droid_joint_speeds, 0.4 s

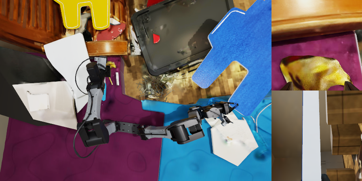R joints -64 130 64 69 8 92, 243 -622 141, 33 -94 4, 6 -3 -100, 10. L joints 18 92 53 -9 10 14, 407 196 108, 68 4 -73, 2 -100 -3, 42. Camera 217 -74 951, 5 6 -100, 12 -99 -5

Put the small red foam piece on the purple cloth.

[0.00, 0.00, 0.00, 0.00, 0.00, 0.00, 1.00, -0.30, 0.35, 0.35, 0.06, -0.22, -0.19, 0.57]
